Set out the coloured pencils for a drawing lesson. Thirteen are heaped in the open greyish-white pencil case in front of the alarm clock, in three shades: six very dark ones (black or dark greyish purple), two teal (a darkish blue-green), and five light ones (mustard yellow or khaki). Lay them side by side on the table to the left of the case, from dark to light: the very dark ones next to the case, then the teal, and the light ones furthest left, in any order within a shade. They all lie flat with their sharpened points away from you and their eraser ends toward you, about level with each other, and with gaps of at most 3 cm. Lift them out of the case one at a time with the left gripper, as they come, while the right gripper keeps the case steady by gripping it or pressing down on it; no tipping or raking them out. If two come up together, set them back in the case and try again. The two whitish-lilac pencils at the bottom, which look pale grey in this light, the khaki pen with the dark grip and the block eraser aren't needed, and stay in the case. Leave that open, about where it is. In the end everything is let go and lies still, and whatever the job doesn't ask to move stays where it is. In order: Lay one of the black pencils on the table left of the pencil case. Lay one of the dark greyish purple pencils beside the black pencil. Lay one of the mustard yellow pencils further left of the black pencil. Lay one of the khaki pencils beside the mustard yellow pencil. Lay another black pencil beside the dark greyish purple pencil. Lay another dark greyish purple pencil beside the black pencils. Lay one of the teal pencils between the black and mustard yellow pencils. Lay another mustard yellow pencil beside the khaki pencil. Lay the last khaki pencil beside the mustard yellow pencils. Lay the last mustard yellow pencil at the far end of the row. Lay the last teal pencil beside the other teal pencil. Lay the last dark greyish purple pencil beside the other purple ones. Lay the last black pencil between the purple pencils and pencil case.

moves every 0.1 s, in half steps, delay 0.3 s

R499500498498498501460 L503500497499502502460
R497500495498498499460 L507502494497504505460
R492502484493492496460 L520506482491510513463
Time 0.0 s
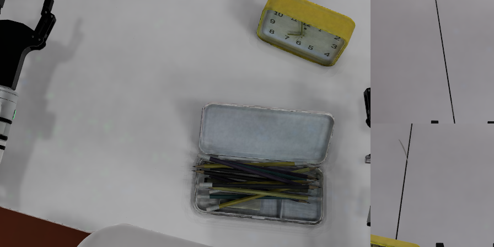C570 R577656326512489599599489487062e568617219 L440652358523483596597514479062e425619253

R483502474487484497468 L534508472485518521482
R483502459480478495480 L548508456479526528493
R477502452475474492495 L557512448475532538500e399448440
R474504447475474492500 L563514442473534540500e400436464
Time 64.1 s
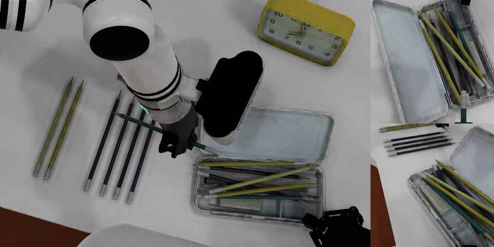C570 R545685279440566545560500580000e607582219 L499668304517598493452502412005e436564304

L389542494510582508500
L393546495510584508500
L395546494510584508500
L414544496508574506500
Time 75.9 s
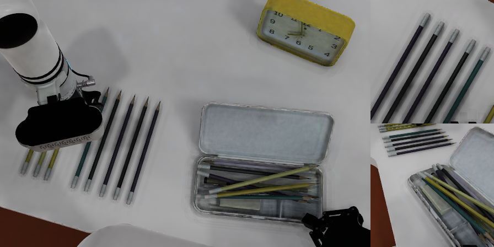C570 R544685279440566545560500580000e607582219 L461683317502600499405501469014e417572298

L646496458497432497500
L644498458497430497500
L645500456497430497500
L644500456497428497500
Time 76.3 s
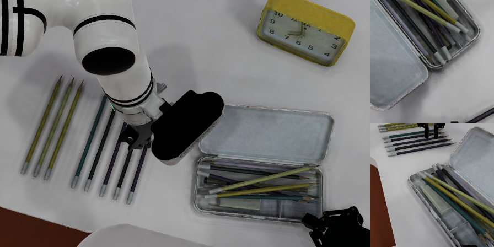C570 R544685279440566545560500580000e607582219 L493680308506600498441502419014e439576301

L642500457497428497500
L618502463499434496500
L595502469499440498500
L558502483498462499500
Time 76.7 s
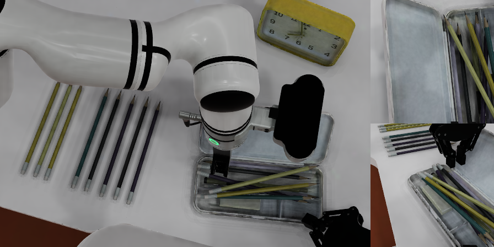C570 R544685279440566545560500580000e607582219 L518680301509600500486501401014e460580297

L532500487498480499500
L510502497500490500500
L505500497
hold
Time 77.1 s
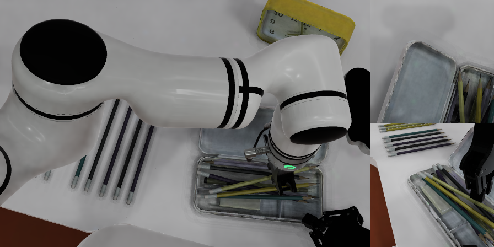C570 R544685279440566545560500580000e607582219 L535680296510599502524499403014e477581289

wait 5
L502514501
L504528501
L502530499
L502524499
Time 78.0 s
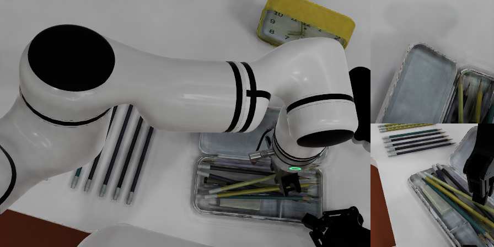C570 R544685279440566545560500580000e607582219 L535681296510599502525500403014e478582287

L500514500
L499504498
L500500500500502500495
L500500500500502500495
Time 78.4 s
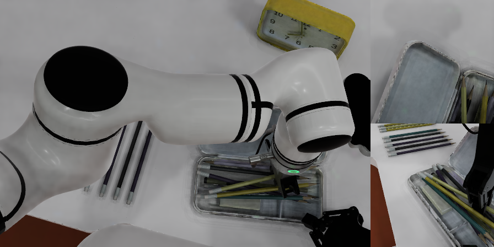C570 R544685279440566545560500580000e607582219 L536685296510599502525500403014e479584285

L500500500500500500495
L500500500500500500495
L500500500500500500495
L500500500500500500495
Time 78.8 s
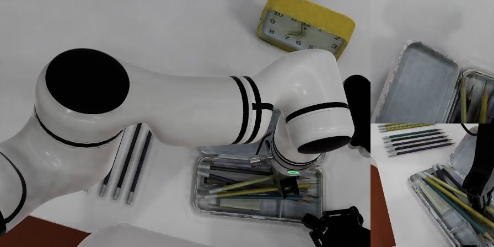C570 R544685279440566545560500580000e607582219 L536686296510600502525500403008e480584285

L500500500500500500495
L500500500500500500495
L500498500500500500507
L500496500
L492484502500504500500
L487472505499508498500e478472533
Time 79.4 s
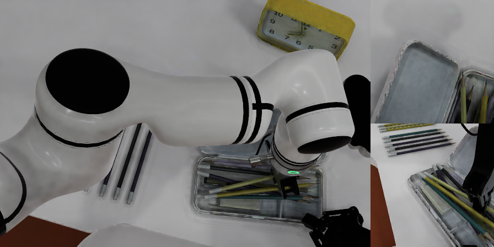C570 R544685279440566545560500580000e607582219 L536686296510599502525500403006e479583285

L455462516501522496500e436464562
L428454525502534493500
L393452534500542492500
L377452536500546492500
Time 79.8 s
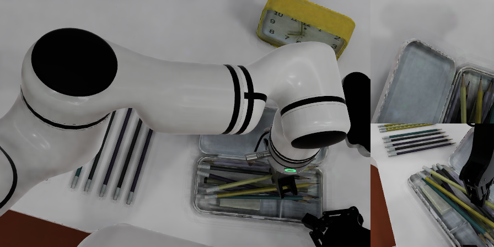C570 R544685279440566545560500580000e607582219 L534682296511599501520499402006e475581289

L383460535500540492500
L403466525500536492500
L441478518498522494500
L470488510499508498500
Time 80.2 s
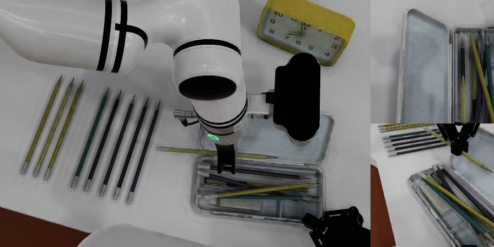C570 R544685279440566545560500580000e607582219 L511672302517599497484499401006e449573302

L490494503
hold
hold
hold
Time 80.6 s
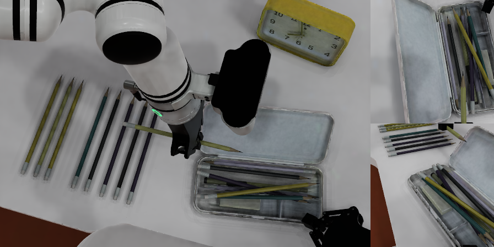C570 R544685279440566545560500580000e607582219 L503669305519598495473500404006e437570303

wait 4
L496500501500496500500
L491500504500490500500
L460502515500466500500
L431504522499446502500
L397514531499438504500
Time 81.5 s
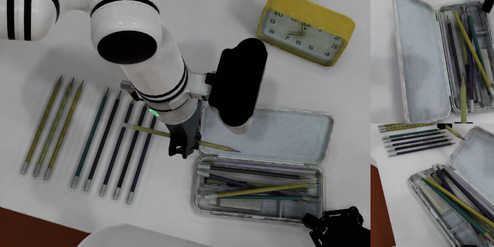C570 R544685279440566545560500580000e607582219 L502668305519598495476500403006e435570303

L384520537499432504500
L369530538499428504500
L372536540499428504500
L368540539499428504500
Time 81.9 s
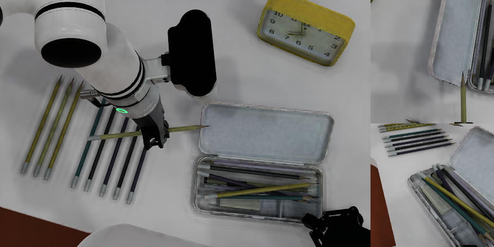C570 R544685279440566545560500580000e607582219 L488670310519598501516498401006e424570301

L368538541499426504500
L370538540499426504500
L376536539499426502500
L400538530499436502500
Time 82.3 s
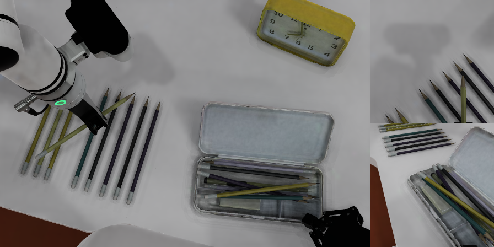C570 R544685279440566545560500580000e607582219 L459678319512599510569499428006e407571293

L422536525499444504500
L462532514501468502500
L483528507500486500500
L498518501
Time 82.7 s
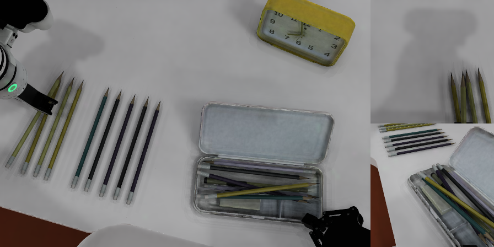C570 R544685279440566545560500580000e607582219 L438685325505599513595500467006e400573287

L498510499
L501506498
L499506498
L499504498500500500514
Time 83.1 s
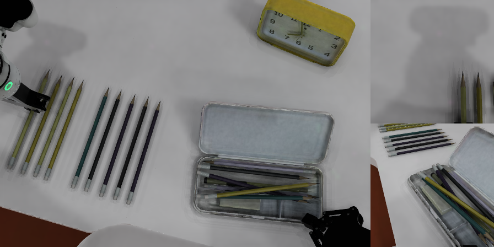C570 R544685279440566545560500580000e607582219 L436688326504599514596500473006e400576287

L499500498500500500507
hold
hold
hold
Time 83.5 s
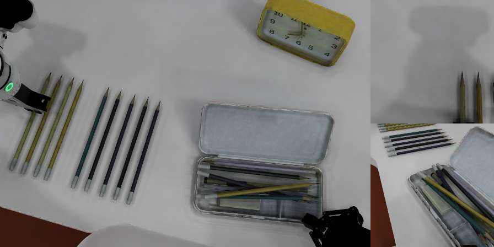C570 R544685279440566545560500580000e607582219 L436689326504599513596499473015e400576287

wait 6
L500498500
L511492493499508502500
L524484488499516502500
L561476474499532502500
L586474459497544505500
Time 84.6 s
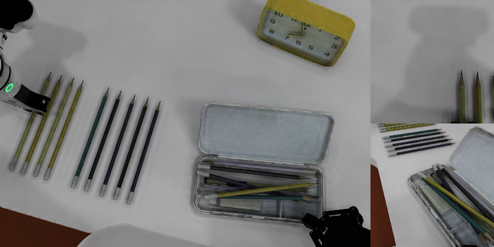C570 R544685279440566545560500580000e607582219 L436688325503599513596500472013e401576287

L617472442497550505500
L627472433497552505500
L633476430495556505500
L631480432495554505500
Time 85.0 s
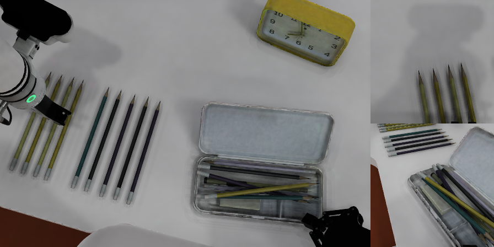C570 R544685279440566545560500580000e607582219 L451683318503599510585503448013e408575292

L633488430495552505500
L632494428496554507500
L628498429498554507500
L627500432497552505500
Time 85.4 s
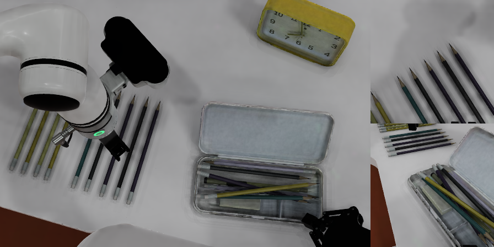C570 R544685279440566545560500580000e607582219 L477679304502600507560504420013e428577299

L605502442495548505500
L589500452497542505500
L554500471499526504500
L530500482499514502500
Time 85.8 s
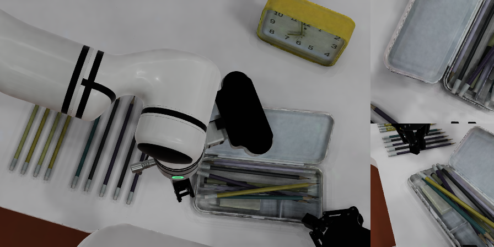C570 R544685279440566545560500580000e607582219 L501679291499600504525504403013e452579300

L509500496
L505500497
hold
hold
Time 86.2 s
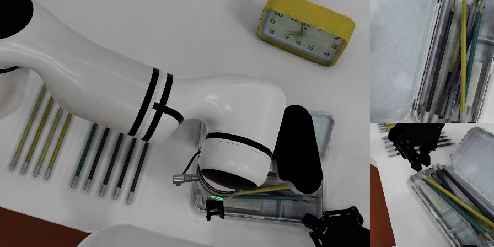C570 R544685279440566545560500580000e607582219 L508679287497600504513504401013e463579297

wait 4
L500514500
L500526500
L498530501
L498524501
L498514501
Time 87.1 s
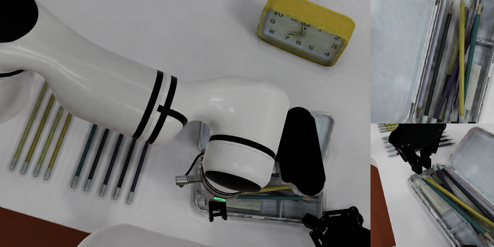C570 R544685279440566545560500580000e607582219 L508681287498600504513504401013e463580297

L498506501
L498502501500500500495
L498502501500500500495
L498502501500500500495
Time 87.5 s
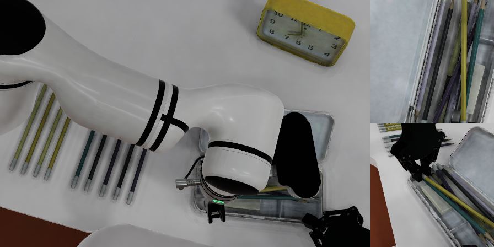C570 R544685279440566545560500580000e607582219 L508684287497600503513504401013e463582296

L498500501500500500495
L498500501500500500495
L498500501500500500495
L498500501500500500495
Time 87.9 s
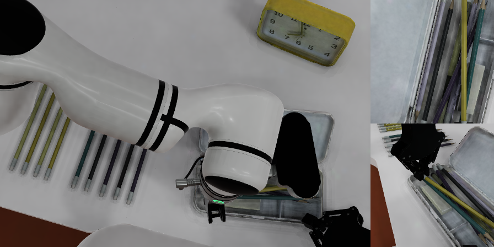C570 R544685279440566545560500580000e607582219 L508684287498600503513504401006e463582296

L498500501500500500495
L498498501500500500507
L499496502
L498480507499504498500
L495464514499508496500
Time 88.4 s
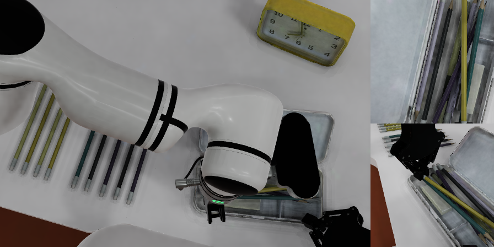C570 R544685279440566545560500580000e607582219 L508684287498600503513503401005e463582296

L490450540498524486500
L483442562496538478500
L475446577494540477500
L477454576493538475500
